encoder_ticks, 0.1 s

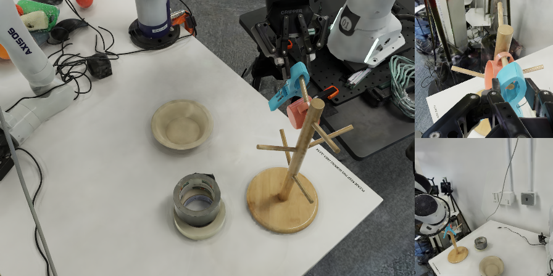R joints 3 -29 5 -159 76 128 61, 399 203 332, 24 78 -58, 96 -28 3, 34. Camera 761 551 823, -26 -50 -83, -88 47 0
2078,1717,2107,237,2912,3507,2743,34

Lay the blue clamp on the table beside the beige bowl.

2062,1674,2085,224,2862,3472,2779,0
